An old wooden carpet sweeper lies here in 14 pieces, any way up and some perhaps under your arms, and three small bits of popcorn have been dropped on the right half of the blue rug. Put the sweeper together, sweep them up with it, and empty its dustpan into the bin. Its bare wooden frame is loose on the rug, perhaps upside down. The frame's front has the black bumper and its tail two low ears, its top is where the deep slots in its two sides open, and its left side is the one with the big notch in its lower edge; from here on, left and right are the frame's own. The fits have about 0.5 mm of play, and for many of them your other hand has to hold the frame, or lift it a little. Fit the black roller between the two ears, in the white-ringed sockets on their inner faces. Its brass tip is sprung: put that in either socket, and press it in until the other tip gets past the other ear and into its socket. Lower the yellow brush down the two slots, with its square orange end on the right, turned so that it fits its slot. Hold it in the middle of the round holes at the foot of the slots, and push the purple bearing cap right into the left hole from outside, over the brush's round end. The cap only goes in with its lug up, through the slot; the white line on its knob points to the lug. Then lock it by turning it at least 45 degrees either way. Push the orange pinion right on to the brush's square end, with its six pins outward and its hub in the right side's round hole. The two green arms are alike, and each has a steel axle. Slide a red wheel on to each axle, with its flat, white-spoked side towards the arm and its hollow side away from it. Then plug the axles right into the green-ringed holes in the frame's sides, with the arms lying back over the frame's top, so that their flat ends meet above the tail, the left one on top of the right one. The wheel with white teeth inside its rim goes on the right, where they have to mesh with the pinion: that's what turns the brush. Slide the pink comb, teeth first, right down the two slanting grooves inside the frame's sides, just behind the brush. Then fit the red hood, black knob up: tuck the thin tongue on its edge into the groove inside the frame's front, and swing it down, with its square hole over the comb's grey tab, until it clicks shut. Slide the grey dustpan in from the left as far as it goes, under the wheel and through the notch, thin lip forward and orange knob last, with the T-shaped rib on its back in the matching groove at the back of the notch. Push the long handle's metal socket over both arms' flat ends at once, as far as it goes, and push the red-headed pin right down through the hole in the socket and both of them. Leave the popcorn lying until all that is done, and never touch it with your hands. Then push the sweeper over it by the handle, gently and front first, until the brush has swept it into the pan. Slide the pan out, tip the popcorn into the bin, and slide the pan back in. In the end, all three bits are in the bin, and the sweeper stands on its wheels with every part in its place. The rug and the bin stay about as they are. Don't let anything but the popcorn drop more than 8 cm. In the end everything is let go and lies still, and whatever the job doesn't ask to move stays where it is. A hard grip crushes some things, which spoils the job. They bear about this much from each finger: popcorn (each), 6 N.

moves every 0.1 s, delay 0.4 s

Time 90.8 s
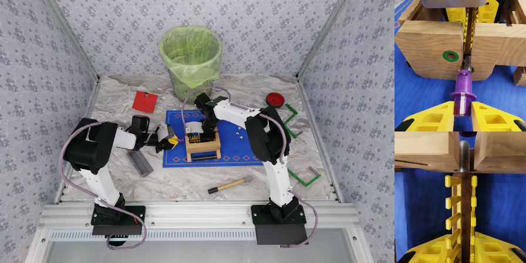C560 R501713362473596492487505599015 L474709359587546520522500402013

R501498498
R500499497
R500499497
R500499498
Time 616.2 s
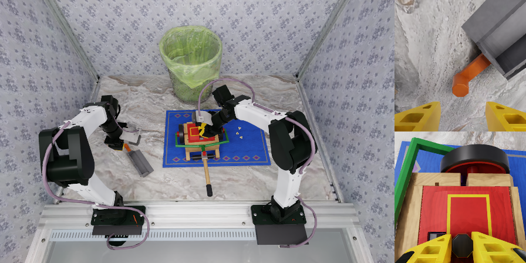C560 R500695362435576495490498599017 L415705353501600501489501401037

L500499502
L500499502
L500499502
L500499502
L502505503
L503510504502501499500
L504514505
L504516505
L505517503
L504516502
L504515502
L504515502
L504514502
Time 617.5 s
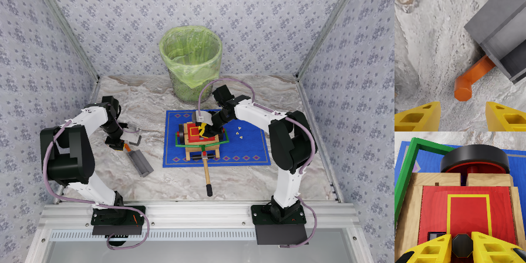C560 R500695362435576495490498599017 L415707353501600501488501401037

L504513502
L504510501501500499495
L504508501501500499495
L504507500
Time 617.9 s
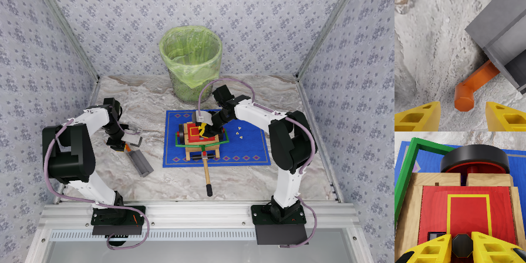C560 R500695362435576495490498600017 L415710354501600501488501401037

L504507500
L504507499
L503506500
L502503501501500499493
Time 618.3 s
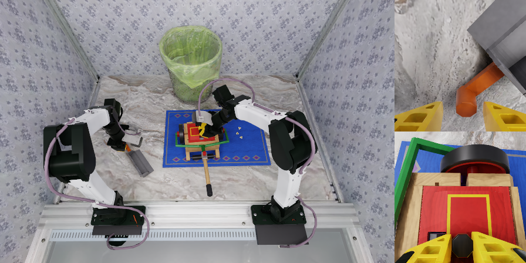C560 R500695362435576495490498600017 L415711354501600502488502401033

L501501501501500499493
L502501500
L502500500
hold
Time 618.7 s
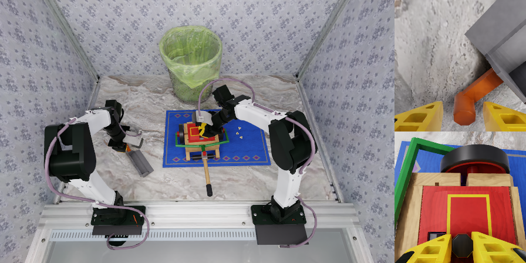C560 R500695362435576495490498600017 L415713354501600502487502401032

hold
L501499500500500499474
L501499500500500499474
L501499500500500500485
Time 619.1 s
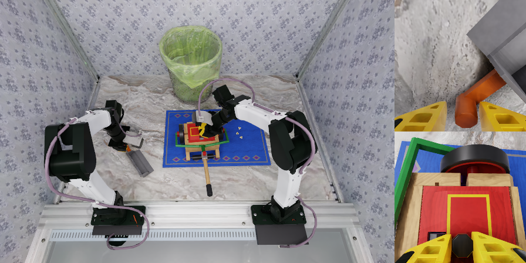C560 R500695362435576495490498600017 L415713354501600502487503401027

L501499500500500500485
L500499500500500500485
hold
hold
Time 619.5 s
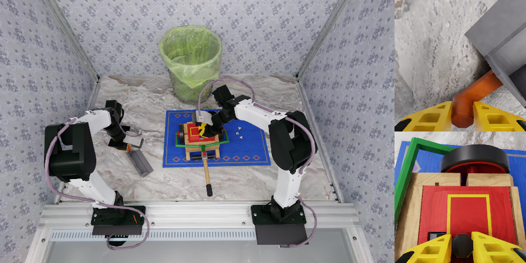C560 R500695362435576495490498600017 L415713354502600502487503401016

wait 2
L500494501500497500490
L499488501501494500490
L497487500501486500490
L495487498500479500490
L493486497500474500490
L491485496501471500490
L491485496501469500490
L490484496501468500490
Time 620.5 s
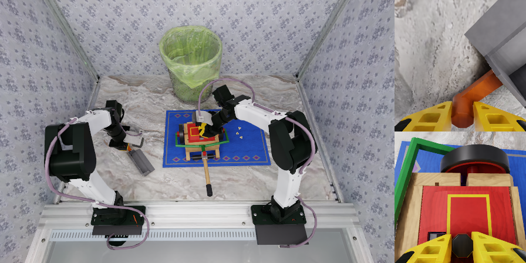C560 R500695362435576495490498600017 L416713354502600502493502400016

L490486494500468500490
L490488493500468500490
L490488493500468501490
L490489492500468501490
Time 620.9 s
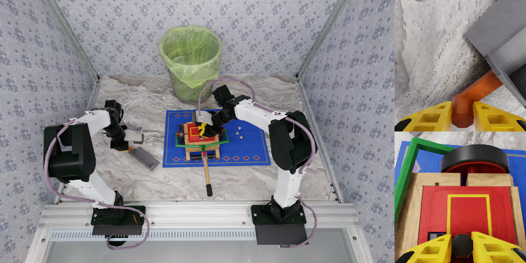C560 R500695362435576495490498600017 L415712353502600502518502402016

L490491491499468501490
L489492490499468501490
L489494489499468501490
L489495489499468501490
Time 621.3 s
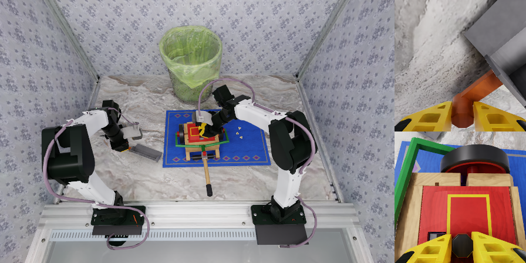C560 R500695362435576495490498600017 L414711352502600502545501410016

L490495489499468501490
L490495490499468501490
L490496490499468501490
L489496491499467501490
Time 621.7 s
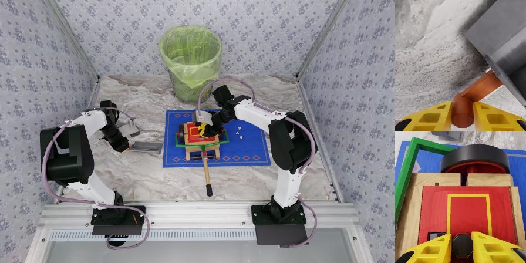C560 R500695362435576495490498600017 L412711351502600501568500427016

L490496491500470502490
L491497492500472502490
L492498494501479502490
L491498497502485502490
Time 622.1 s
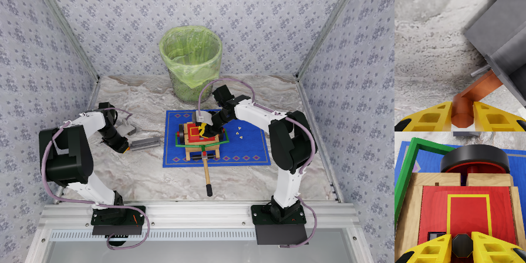C560 R500695362435576495490498600017 L411712349502600499586498449016

L491500498502490502490
L491501499502493502490
L491501499502495503490
L491501500502495503490
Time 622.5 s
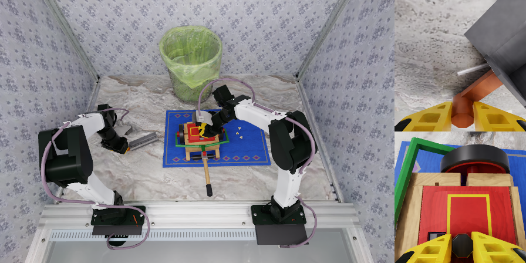C560 R500695362435576495490498600017 L411713347502600498595497469016

L490501500502496504490
L490501500501496504490
L490501500501496504490
L490501500501496504490
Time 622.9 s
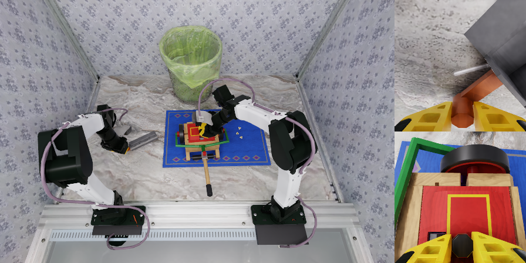C560 R500695362435576495490498600017 L411713347504600498596496473017

L491501500502497503490
L492501499501498503490
L493500499500499503490
L495500499
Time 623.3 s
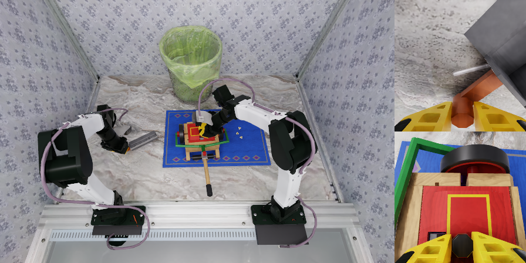C560 R500695362435576495490498600017 L411713347504600498597496474017

L496500499
L497500498
L497500498
L497500498
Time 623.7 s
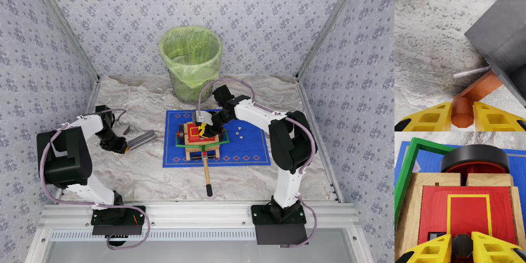C560 R500695362435576495490498600017 L410713347503600500597497476017

L498500498
L498500498
hold
hold
hold
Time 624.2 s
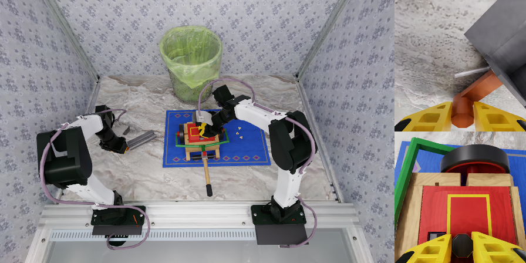C560 R500695362435576495490498600017 L409713347502600500597498476017

hold
L500500499499500500524
L500500499499500500524
L502500499500500499520
L507500500500501496500
L509500501501501496500
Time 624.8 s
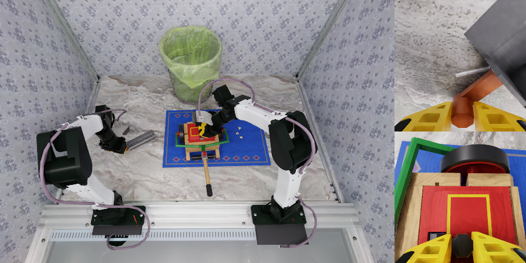C560 R500695362435576495490498600017 L408713347500600500597500476018

L509500501501501496500
L508500501501501496500
L507500501501500496500
L506500501500500497500
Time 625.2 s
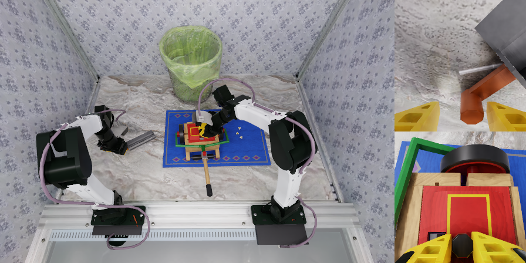C560 R500695362435576495490498600017 L406713346497600499597503477039

L504500501
L503500501
hold
hold
hold
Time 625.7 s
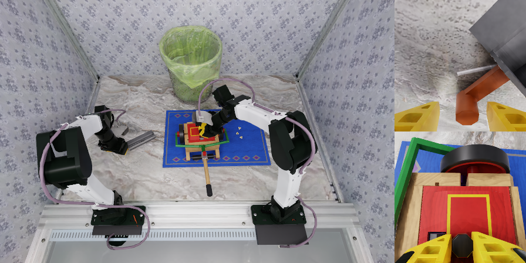C560 R500695362435576495490498600017 L407713346499600499597500477039

hold
L500494502506505497500
L500488503512510493500
L500487504517515490500
